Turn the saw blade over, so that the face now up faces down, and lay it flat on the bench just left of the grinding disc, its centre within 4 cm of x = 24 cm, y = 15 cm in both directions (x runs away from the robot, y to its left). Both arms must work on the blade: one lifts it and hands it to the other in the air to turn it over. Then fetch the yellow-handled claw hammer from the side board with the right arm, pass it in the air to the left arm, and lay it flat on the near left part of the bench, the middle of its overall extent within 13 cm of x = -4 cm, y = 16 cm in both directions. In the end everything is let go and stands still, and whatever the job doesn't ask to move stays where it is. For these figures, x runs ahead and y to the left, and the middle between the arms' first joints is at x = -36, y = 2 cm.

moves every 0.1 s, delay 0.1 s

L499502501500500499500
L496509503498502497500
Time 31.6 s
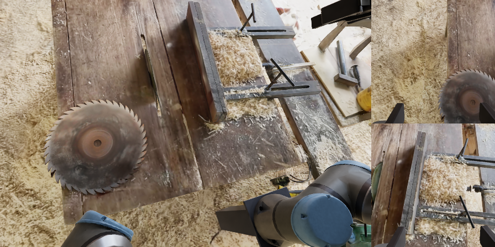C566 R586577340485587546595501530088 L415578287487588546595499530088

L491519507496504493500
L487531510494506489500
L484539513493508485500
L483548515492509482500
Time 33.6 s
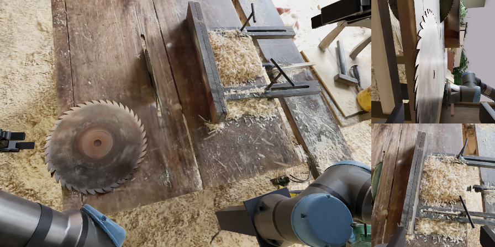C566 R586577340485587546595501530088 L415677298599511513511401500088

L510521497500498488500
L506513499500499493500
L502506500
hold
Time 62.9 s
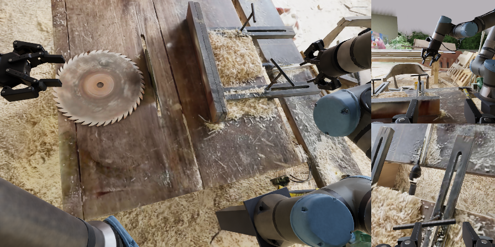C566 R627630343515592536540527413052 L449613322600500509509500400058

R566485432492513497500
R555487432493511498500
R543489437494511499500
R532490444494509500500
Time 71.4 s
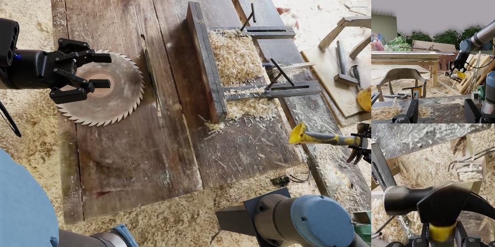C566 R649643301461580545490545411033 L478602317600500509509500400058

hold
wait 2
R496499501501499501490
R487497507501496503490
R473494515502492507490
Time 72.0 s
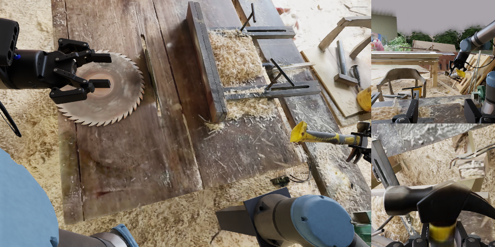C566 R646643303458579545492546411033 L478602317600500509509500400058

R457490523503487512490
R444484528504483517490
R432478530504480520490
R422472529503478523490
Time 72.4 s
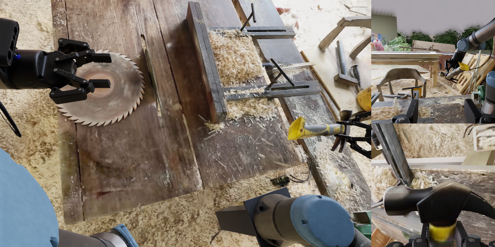C566 R626637312434566536500549413033 L478602317600500509509500400058

R414466527502477526490
R409460524500477529490
R407455521498479530490
R406451518496480530490
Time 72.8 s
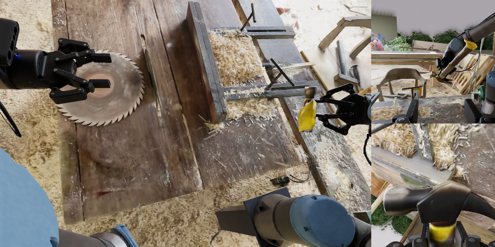C566 R593622320408537514507549413033 L478602317600500509509500400058

R407450517493483529490
R408452515490485528490
R409457514487488525490
R409463513485490522490
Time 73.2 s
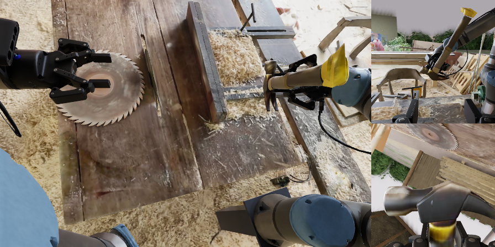C566 R559605325400504494508540409033 L478602317600500509509500400058

R409471511483493517490
R410480509483495512490
R412490505483497507490
R414500500484499503490
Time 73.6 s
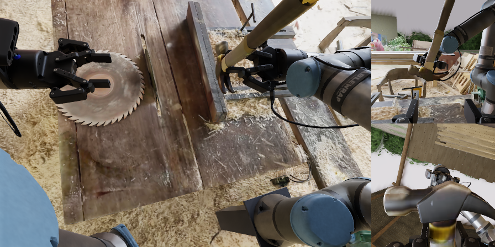C566 R527598328401488489509521403033 L478602317600500509509500400058

R418508495486500499490
R424515490488500496490
R432519486490500494490
R440521483492500492490
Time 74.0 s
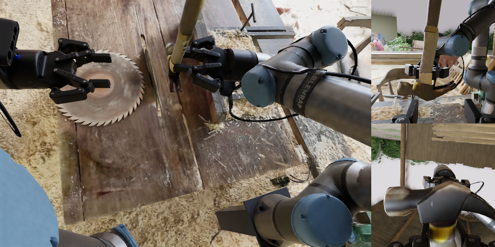C566 R500604324401491490509505401033 L478602317600500509509500400058

R450521482495500492490
R461519483497500493490
R472515486498500495490
R483509491499500496490
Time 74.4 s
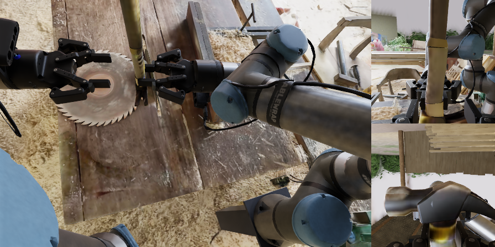C566 R487610318400499491509500400033 L478602317600500509509500400058

R493504496
R498501499
R500500501
hold
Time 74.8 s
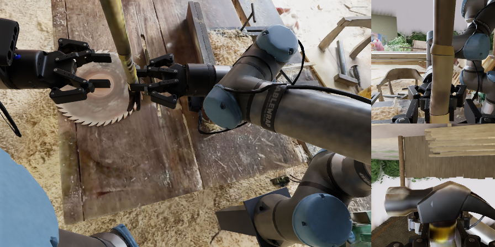C566 R486610317400500491509500400033 L478602317600500509509500400058

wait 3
L504500501
L509500501
L511501501
L511501500
L510501500
L510500499
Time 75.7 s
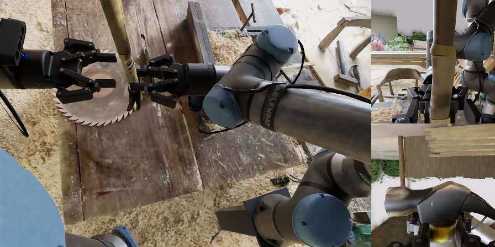C566 R486610318400500491509500400033 L481602317600500509509500400058

L509501499
L508501500
L507501500
L506500500
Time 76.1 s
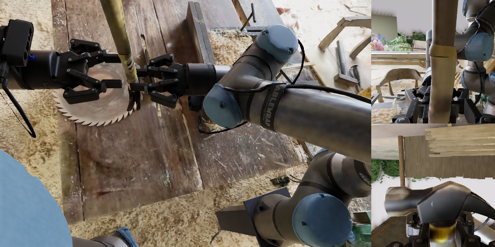C566 R486610318400500491509500400033 L484602317600500509509500400058

L506500500
L506501500
L506501500
L505501499
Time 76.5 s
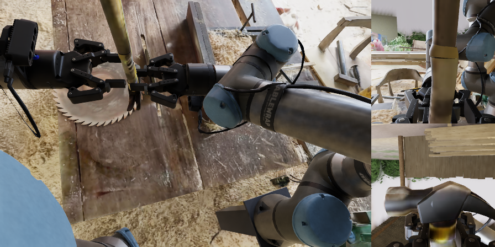C566 R486610318400500491509500400033 L486602318600500509509500400058

L504500500500500500491
L504501500500500500491
L504501500500500500491
L504501499
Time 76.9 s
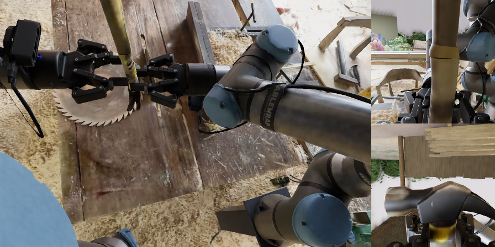C566 R486610318400500491509500400033 L487602318600500510510500400049

L504500499
L504500500
L504500500
L504501500
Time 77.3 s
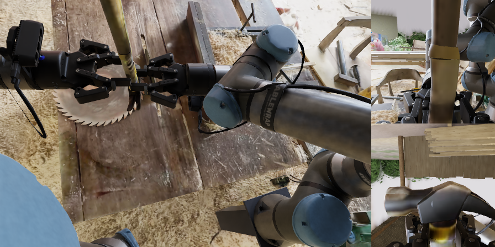C566 R486610318400500491509500400033 L488602318600500510510500400049

L504501500
L504501500
L503500500
L503500499
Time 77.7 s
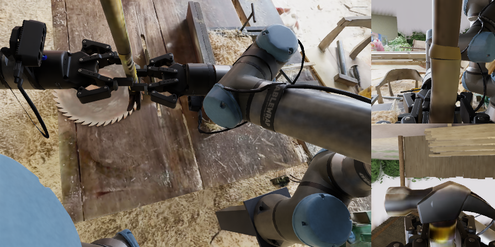C566 R486610318400500491509500400033 L489602318600500510510500400049

L502500499499501500460
L502501499499501500460
L501501500500501500460
L501501500500500500468
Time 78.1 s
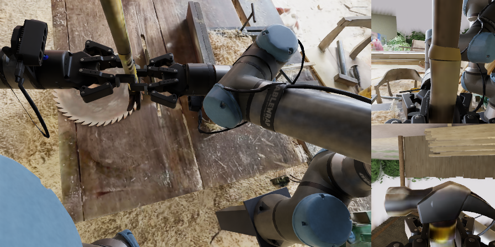C566 R486611318400501491509500400033 L489602318600500509509500400032

L501501500500500500468
L501500500499500500469
hold
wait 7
R500499499500500501522
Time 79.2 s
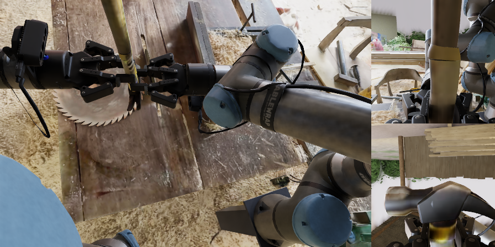C566 R486611318400501491509500400033 L489602318600500509509500400032

R500499499500500501522
R500499499500500500521
R500501500499500499517
hold
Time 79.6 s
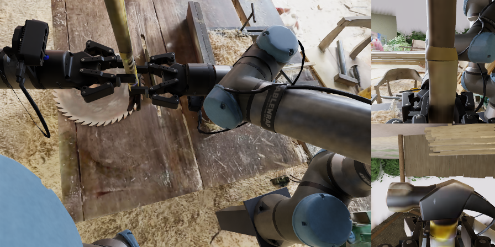C566 R486610317400500491509500400054 L489602318600500509509500400031

hold
hold
R501502500
hold
hold
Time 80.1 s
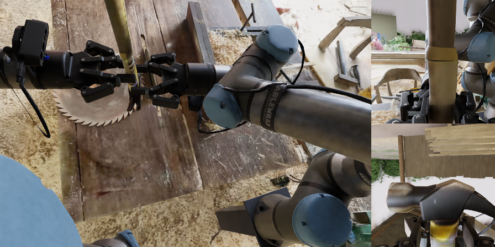C566 R486610318400500491509500400054 L489602318600500509509499400031

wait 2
R506500500
R511500501
R516500501
R516499501
